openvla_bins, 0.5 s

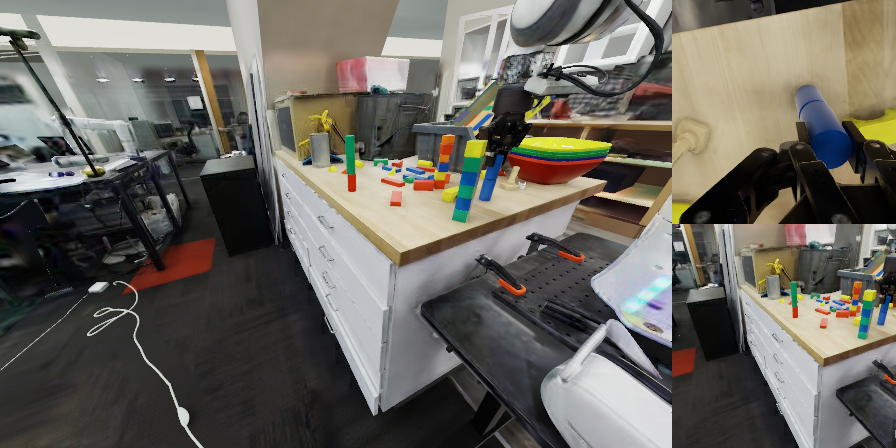R 419 -165 555, 6 88 48, -96 17 -20, 30. Camera 250, -6 -88 -47

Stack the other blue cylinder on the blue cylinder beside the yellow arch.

128 129 128 128 129 129 194
